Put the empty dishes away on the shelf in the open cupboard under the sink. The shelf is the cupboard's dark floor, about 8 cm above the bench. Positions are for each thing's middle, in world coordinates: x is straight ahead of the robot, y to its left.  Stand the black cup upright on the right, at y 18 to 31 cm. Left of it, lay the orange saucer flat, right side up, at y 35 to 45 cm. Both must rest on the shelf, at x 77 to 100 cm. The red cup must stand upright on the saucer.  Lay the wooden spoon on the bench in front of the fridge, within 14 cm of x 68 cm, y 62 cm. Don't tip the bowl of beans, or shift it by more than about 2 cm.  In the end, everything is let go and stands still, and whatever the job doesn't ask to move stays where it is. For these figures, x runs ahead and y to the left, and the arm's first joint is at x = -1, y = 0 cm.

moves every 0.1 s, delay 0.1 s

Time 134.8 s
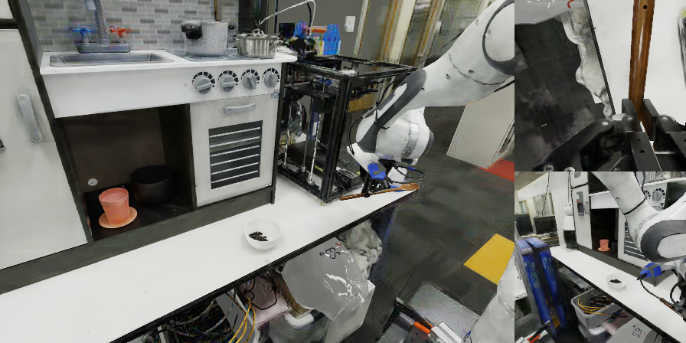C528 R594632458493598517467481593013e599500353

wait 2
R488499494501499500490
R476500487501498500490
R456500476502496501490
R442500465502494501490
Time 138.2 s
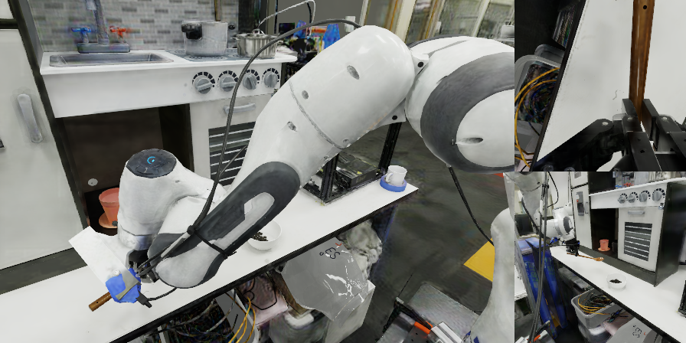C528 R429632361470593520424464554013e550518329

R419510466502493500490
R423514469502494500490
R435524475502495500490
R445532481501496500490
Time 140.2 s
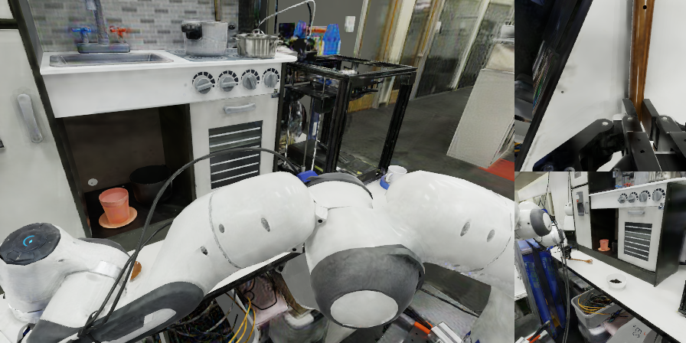C528 R391654342468593519419462546013e527564324

hold
hold
hold
R500499500500499500514
R500498500500500500507
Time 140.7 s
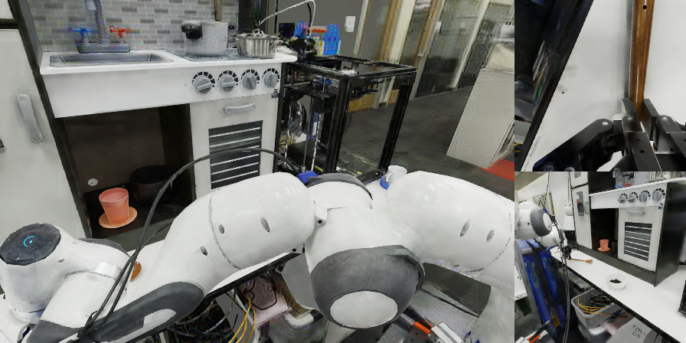C528 R391654342468593519419463546013e527564324

R500496501500500500515
R500495501500500500508
R502483501500500500508
R504472500
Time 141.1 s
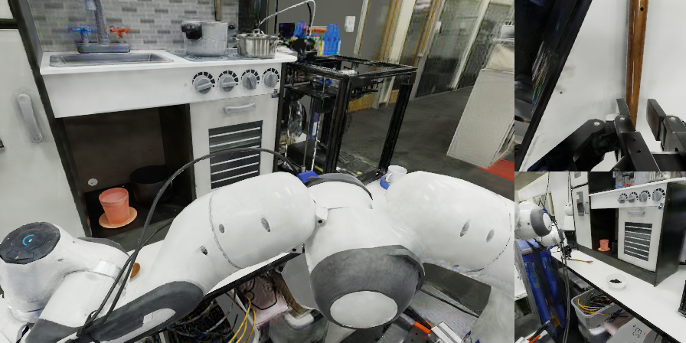C528 R391654342467593519419462545026e527563324

R516458499
R529450498
R548446496
R563444494
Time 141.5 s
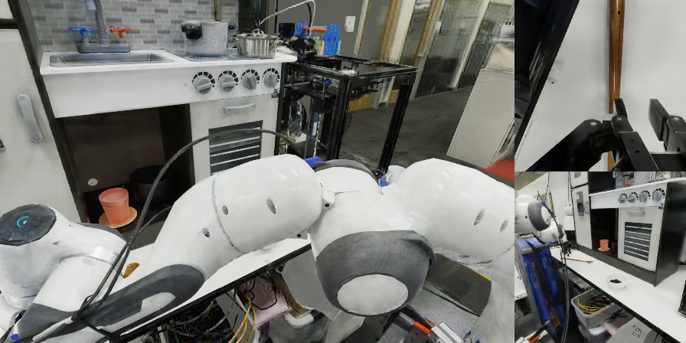C528 R391643342466592519420461545028e529556324

R567451494
R568459494
R555474496
R541487498
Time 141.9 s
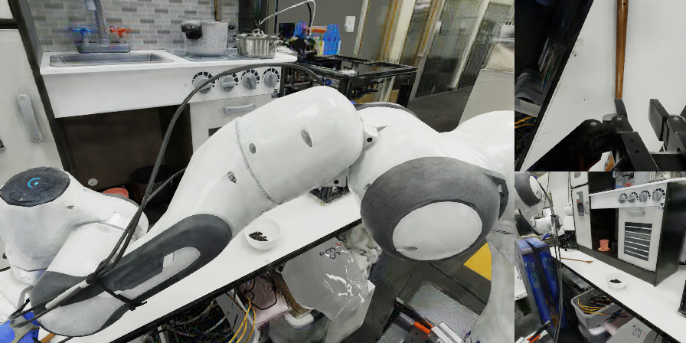C528 R402629341467593518419463545028e536535322

R528496500
R519501501
R513501502
R512502501
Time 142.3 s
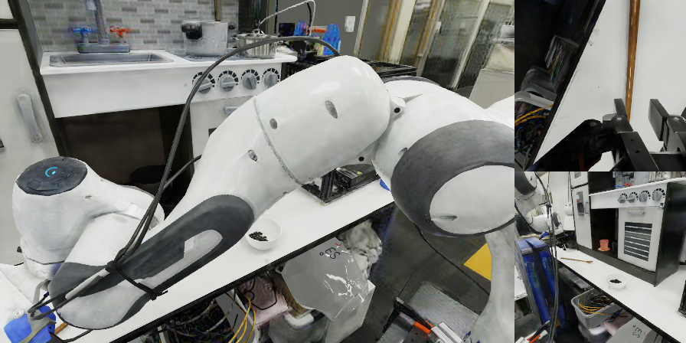C528 R408626340467593518419463545028e541528321

R511504501
R508505500
R505505500
R501503500
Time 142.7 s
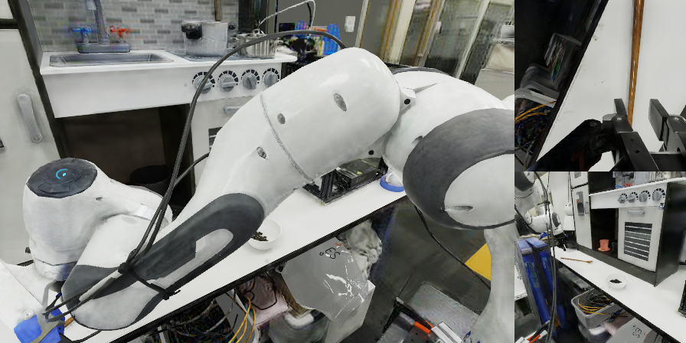C528 R411626341467593519419462545028e543525321

hold
R497500500
R497500500
R497500500
R497500500
R497500500
R497500500
R497500501
R498500501
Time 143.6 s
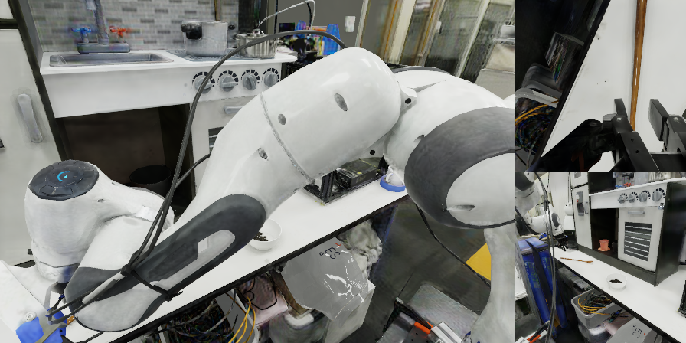C528 R412627340468593519419462546028e543525321

R498501501
R499501501
R499502501
R499502500
R499502500
hold
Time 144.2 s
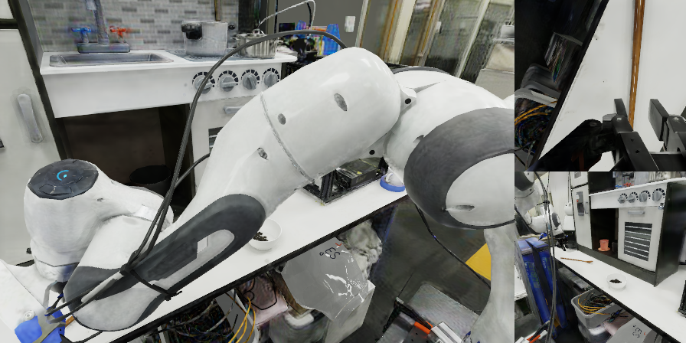C528 R411626340467593519419462546028e543525321

hold
hold
hold
hold
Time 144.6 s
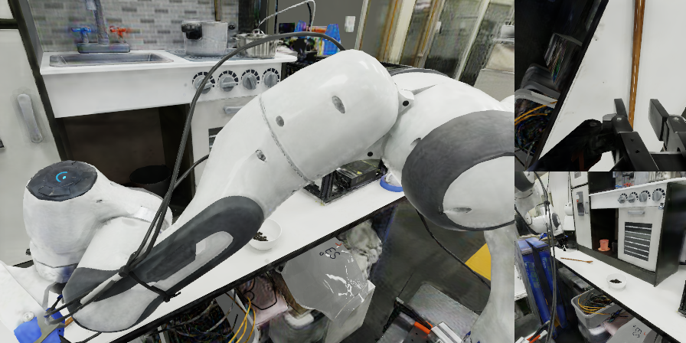C528 R411627340467593519419462545028e542526321

hold
hold
hold
hold
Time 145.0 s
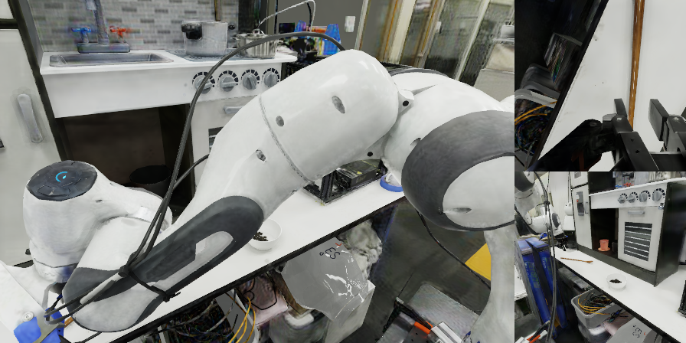C528 R411627340467593519419462545028e542526321

hold
hold
hold
hold
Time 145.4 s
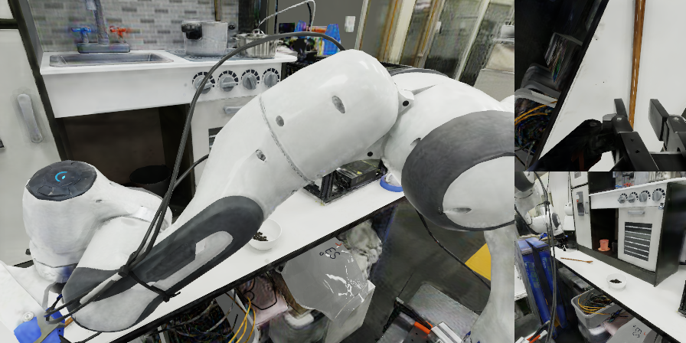C528 R411627341468593519419462546028e542526321

hold
hold
hold
hold
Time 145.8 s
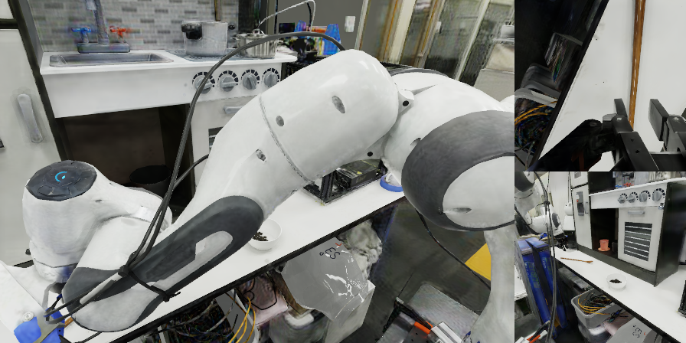C528 R411627341468593519419462546028e542526321

done
